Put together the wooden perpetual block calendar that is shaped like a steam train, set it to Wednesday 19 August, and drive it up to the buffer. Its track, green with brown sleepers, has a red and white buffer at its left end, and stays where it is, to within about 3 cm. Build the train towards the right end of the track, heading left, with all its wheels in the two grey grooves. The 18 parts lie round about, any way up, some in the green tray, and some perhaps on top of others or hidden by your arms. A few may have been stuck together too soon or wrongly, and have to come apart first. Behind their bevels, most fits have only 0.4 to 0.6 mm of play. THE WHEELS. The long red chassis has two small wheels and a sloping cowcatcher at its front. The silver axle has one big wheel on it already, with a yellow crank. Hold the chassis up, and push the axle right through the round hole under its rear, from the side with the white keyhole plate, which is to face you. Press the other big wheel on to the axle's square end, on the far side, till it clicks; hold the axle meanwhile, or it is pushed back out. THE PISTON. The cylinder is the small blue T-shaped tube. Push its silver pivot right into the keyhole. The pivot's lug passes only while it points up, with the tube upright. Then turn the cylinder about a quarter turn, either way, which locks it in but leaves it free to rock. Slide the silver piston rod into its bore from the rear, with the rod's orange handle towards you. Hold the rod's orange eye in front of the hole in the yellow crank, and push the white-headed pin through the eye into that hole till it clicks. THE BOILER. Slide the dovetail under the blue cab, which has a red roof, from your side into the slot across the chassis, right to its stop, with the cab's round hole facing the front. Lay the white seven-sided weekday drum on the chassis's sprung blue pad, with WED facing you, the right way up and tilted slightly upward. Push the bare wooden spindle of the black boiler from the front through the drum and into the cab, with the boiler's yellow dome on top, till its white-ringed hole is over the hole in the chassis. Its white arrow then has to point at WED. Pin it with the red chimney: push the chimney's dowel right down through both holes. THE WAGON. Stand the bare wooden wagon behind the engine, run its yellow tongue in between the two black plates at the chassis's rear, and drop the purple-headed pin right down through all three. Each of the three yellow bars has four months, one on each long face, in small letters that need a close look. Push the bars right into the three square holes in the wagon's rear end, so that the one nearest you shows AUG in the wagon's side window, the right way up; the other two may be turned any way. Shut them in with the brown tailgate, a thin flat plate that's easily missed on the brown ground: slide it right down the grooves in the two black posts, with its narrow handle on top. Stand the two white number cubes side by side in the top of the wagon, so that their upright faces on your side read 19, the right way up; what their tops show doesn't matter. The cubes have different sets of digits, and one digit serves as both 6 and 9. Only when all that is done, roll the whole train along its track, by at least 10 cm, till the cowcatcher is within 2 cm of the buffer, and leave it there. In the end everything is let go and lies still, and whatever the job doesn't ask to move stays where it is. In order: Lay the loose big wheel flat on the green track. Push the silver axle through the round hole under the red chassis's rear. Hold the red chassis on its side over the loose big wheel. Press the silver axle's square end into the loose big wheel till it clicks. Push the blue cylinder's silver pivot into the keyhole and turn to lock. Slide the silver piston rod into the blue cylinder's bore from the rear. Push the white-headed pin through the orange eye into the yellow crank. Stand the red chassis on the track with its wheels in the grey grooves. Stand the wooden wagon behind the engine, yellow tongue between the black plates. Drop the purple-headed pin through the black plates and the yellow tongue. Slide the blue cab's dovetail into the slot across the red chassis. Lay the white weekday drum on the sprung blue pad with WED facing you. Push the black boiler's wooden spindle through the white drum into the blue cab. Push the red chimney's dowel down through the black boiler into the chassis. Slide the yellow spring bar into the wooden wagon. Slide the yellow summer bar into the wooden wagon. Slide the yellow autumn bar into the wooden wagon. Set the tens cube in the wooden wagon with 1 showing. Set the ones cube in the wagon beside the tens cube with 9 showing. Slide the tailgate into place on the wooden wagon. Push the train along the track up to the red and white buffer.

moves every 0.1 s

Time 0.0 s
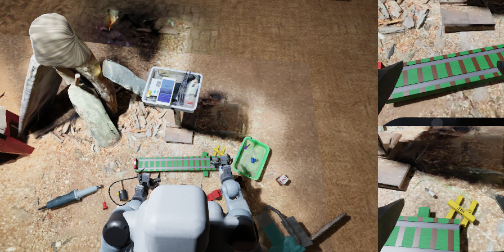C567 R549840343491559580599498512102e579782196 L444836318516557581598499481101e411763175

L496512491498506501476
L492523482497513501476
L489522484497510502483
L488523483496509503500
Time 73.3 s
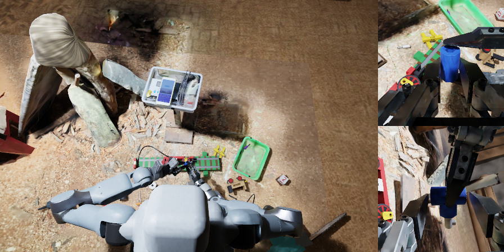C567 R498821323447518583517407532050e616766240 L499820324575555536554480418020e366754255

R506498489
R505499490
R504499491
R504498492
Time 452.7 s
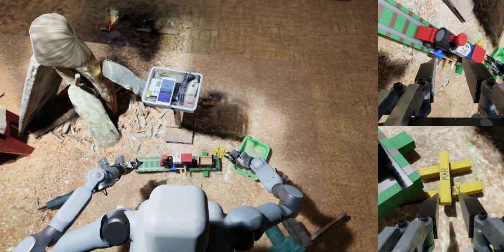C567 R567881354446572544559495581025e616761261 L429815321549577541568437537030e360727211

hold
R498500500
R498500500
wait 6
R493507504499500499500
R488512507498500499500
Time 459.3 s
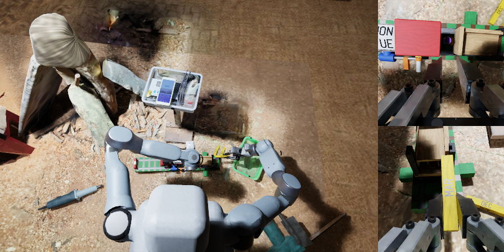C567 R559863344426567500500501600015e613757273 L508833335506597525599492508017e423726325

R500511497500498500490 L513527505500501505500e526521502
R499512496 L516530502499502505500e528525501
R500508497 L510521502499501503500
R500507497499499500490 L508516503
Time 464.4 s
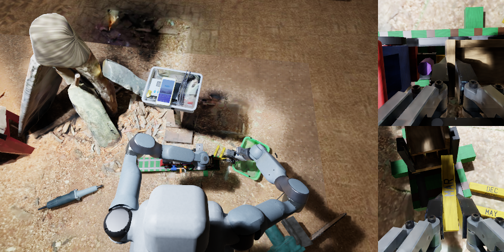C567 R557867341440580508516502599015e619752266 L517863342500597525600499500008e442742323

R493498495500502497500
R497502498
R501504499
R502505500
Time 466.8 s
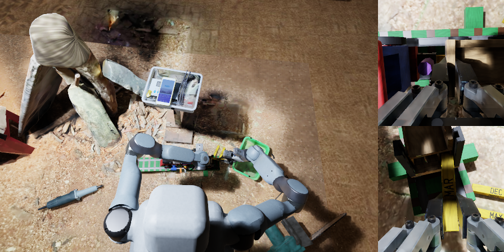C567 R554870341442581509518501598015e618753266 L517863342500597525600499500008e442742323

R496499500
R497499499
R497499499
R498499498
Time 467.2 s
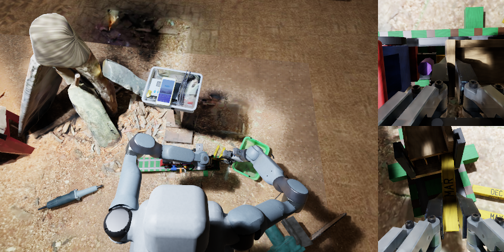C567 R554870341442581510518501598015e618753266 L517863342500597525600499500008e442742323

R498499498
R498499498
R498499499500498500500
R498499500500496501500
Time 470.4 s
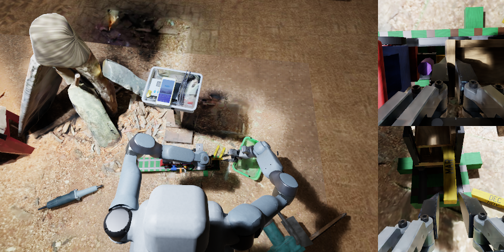C567 R559870342429570499500501600024e611759274 L517863342500597525600499500008e442742323

R510500502500501503500
R509499502
R507500502500501502500
R505501502501500507500
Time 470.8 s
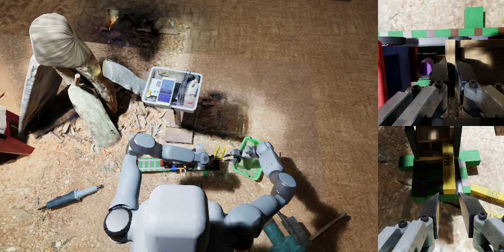C567 R561869342425567499499501600024e609761275 L517863342500597525600499500008e442742323

R505503502501501511500
R508507501500502508500
R509506502500502503500
R505502503
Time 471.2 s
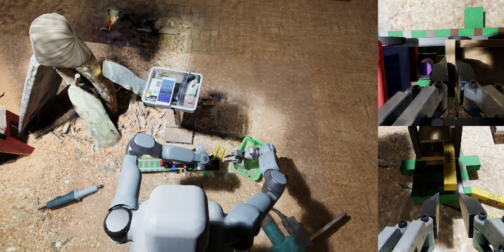C567 R563871342419559499500501600024e602766279 L517863342500597525600499500008e442742323

R502500503500501500476
R500499502500501500476
R499499503500501500486
R500499502
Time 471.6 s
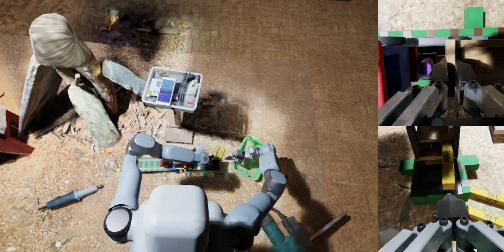C567 R563871342419559500500501600000e602766279 L517863342500597525600499500008e442742323

hold
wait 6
R498500500
R495500500
R493499499
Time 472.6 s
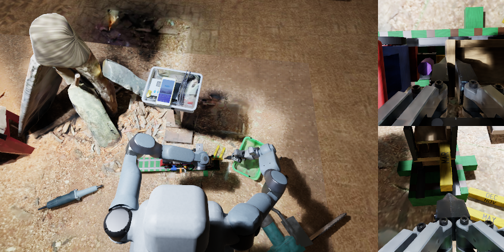C567 R562870343419559501501501600000e602766279 L517863342500597525600499500008e442742323

R492500498
R494500498
R494500498
R495499498
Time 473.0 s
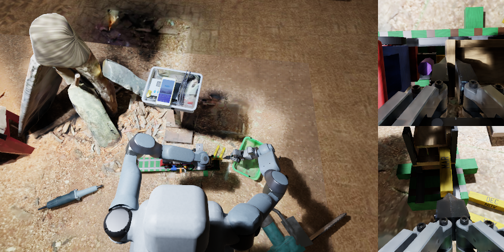C567 R560870343420559501501501600000e603766278 L517863342500597525600499500008e442742323

R495498498
R494498498
R494499498
R494499498
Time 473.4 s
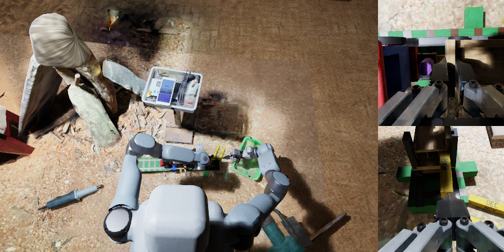C567 R559869343420559501501501600000e604765277 L517863342500597525600499500008e442742323

R493500498
R492500498
R492501497
R492501497
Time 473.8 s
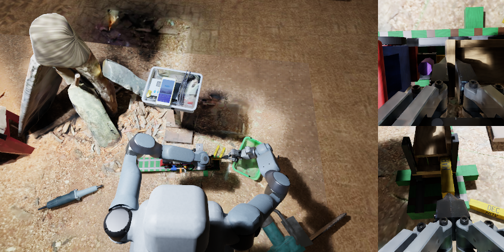C567 R557869343419559501501500600000e605765277 L517863342500597525600499500008e442742323

R493501498
R492500498
R493500498
R492500497
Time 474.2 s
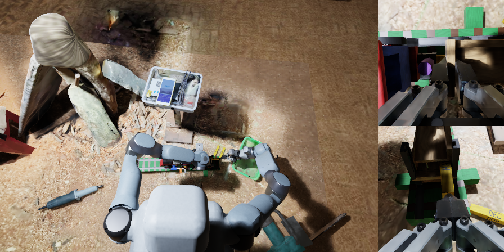C567 R554869343419559501501500600000e605765276 L517863342500597525600499500008e442742323

R492501498
R493501498
R493501498
R492501497
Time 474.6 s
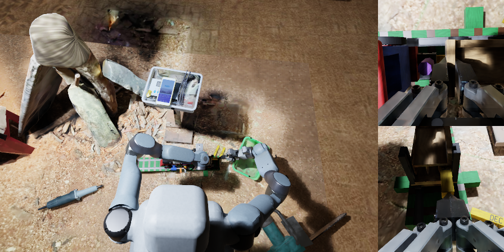C567 R552869343419559501501500600000e605765276 L517863342500597525600499500008e442742323

R492501497
R492501498
R492501498e498505496
R492500498e498505495
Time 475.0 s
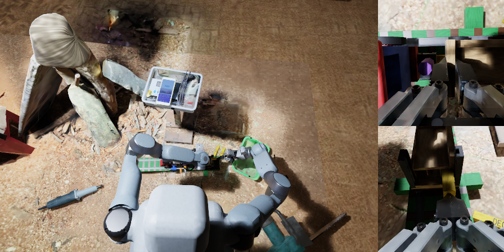C567 R550870343420560500501501600000e605765275 L517863342500597525600499500008e442742323

R490499499
R489499500
R490500499
R490500499
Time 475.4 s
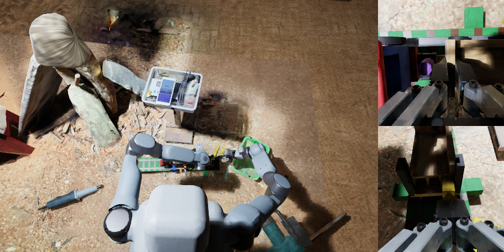C567 R547869343420560501501501600000e605766274 L517863342500597525600499500008e442742323

R490500498
R491500498
R491500498
R491501498
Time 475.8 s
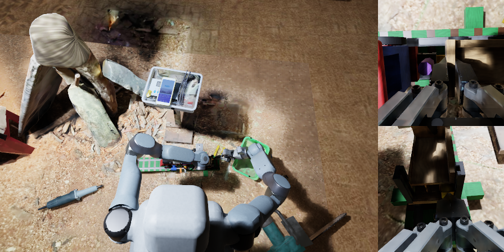C567 R544869343420559501501500600000e605766274 L517863342500597525600499500008e442742323

R493501498
R494501498
R495501498
R494501498
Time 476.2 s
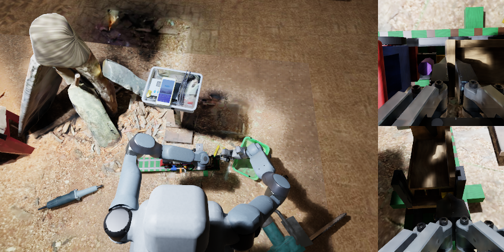C567 R543869343420559501501500600000e605766274 L517863342500597525600499500008e442742323

R493501497e497505497
R493501497e497506496
R492499499
R493499500
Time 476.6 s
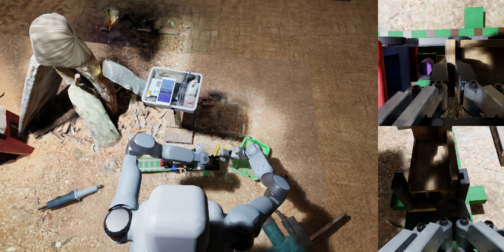C567 R541870343420560501501501600000e604768273 L516863342500597525600499500008e442742323

R493499499
R491499499
R491499499
R492499499
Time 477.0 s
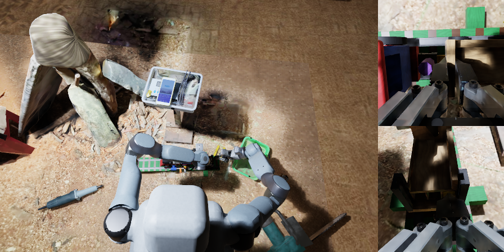C567 R541870343420560501501501600000e605767273 L516863342500597525600500500008e442742323

R492499499
R492499499
R492499499
R492499499
R492499499
R492499499
R492499499
R506496499
R519493499
R525483501500499501500
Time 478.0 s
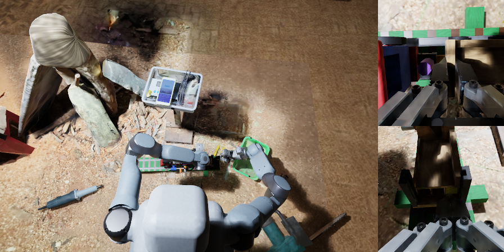C567 R545868342419559499500502600000e605767273 L516863342500597525600500500008e442742323

R525476504501499499500
R516484509505493495537
R508497510507487491537
R503504511508485490530
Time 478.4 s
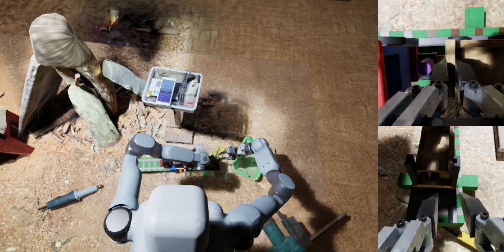C567 R552864344424565496492497600027e608762275 L516863342500597525600500500008e442742323

R504507511508485490510
R505508511507486489500
R504508511507486489500
R503507511508485490500
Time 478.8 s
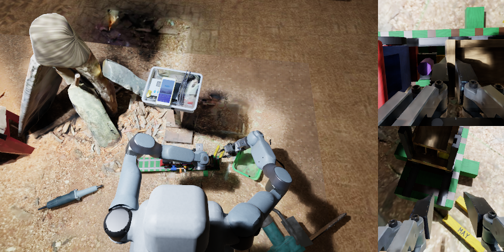C567 R555868349440579488467489594036e605760282 L516863342500597525600500500008e442742323

R503508511508485490500
R504508511508486490500
R503507510507485490500
R503508509507485489500
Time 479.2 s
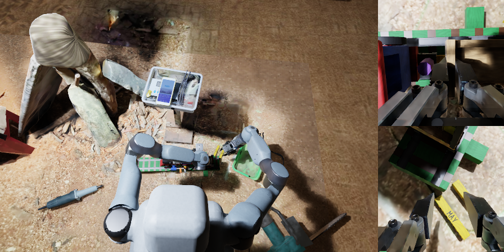C567 R559872353456589486447487584036e602758287 L516863342500597525600500500008e442742323

R502508511508485489500
R502508509507485490500
R502508509507485490500
R502508510507485490500
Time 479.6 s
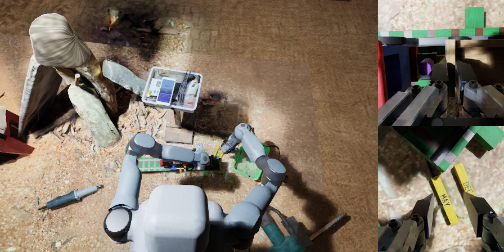C567 R562875357474596489429489569036e600757291 L516863342500597525600500500008e442742323

R503508509507485489500
R500504505504491494500
R498504504504492495500
R503505506505491494500
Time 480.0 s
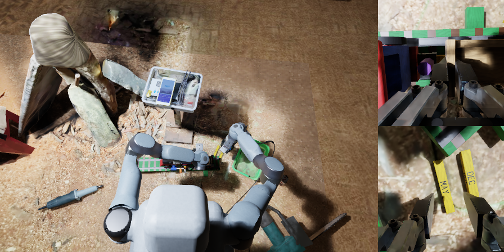C567 R564878360486599493419493558036e598756293 L516863342500597525600500500008e442742323

R500505504504491494500
R498503502502495497500
R498503503502495497500
R501504504503493495500
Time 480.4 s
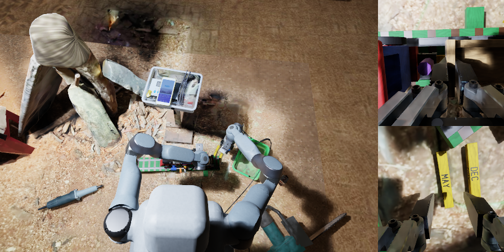C567 R565879362494600497414496550036e597756294 L516863342500597525600500500008e442742323

R500504504504492495500e497494507
R499504504504492495500e497493508
R501502502502495496500
R498501500
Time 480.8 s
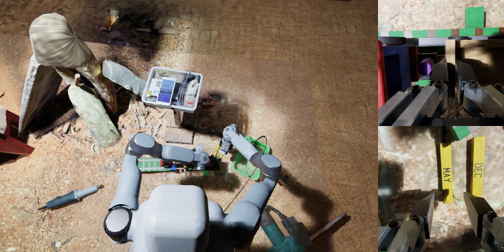C567 R565880363499600500410499543036e596755296 L516863342500597525600500500008e442742323

hold
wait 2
R498510499500500499500
R499519498499500498500
R499522495499500497500
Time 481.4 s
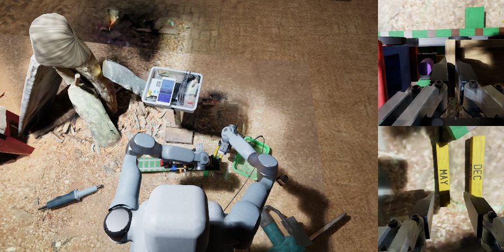C567 R564885364501600500410501543036e593756297 L516863342500597525600500500008e442742323

R502518495
R502514497
R502511498
R501510498
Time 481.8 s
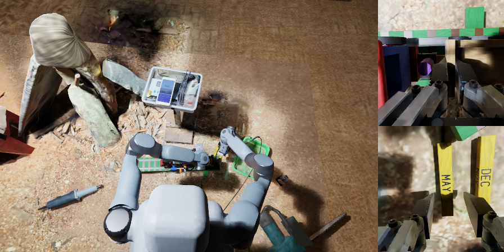C567 R565890363502600501410502544036e590759298 L516863342500597525600500500008e442742323

R500509498
R501509498e493500505
R501509498e493499505
R503506499
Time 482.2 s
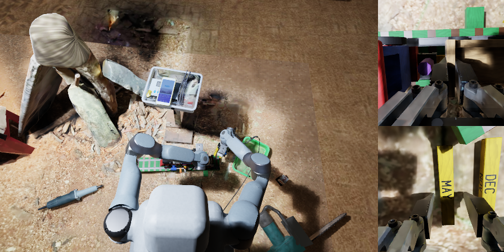C567 R564893363502600500410502543036e588759299 L516863342500597525600500500008e442742323

R502503500
hold
R500501499500499500464
R500501499499499500464
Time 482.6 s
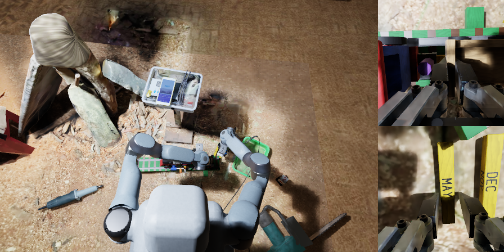C567 R565893363502600500410502543020e587759299 L516863342500597525600500500008e442742323

R500501498499500500475
R500501499500500500487
R500501499500500500487
R500501498500500500487
R501501498
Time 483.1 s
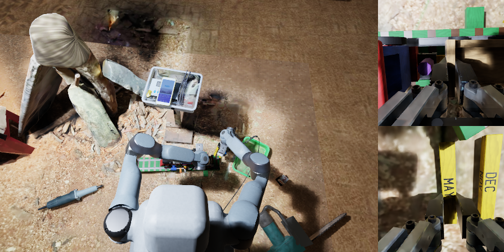C567 R564893363502600500410502543015e587759299 L516863342500597525600500500008e442742323

R501501498
R501501498
R501501498
R501501498
R500501498
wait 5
R500487499
R500473499
R499463505
